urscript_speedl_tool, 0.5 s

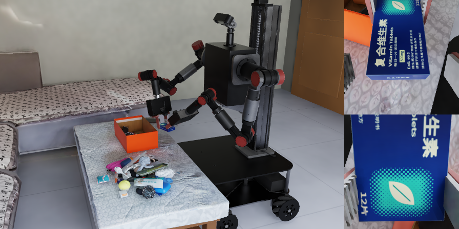R -54 728 1816, 17 96 -21, -74 -2 -68, 50. L 3 704 1756, -50 67 55, 74 0 68, 67. Camera 869, 0 34 94, 100 0 0

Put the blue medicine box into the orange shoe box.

speedl(in_tool([-0.001, 0.001, 0.000, -0.01, 0.00, 0.00]), a=5) # right
rq_move(86) # right
speedl(in_tool([0.009, -0.002, -0.013, -0.01, 0.01, 0.00]), a=5) # left
rq_move(0) # left
